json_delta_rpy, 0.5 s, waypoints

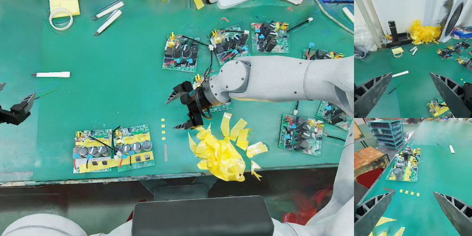R 325 22 89, -16 74 -65, 98 20 -1, 82. L 359 411 254, 78 -28 -56, -34 -94 0, 83. Camera 95 19 898, 26 -1 -97, -5 -100 0

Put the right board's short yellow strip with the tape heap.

{"right": {"position": {"x": -31.5, "y": 62.4, "z": -5.0}, "rotation": {"roll": 2.6, "pitch": -0.3, "yaw": 7.5}}}
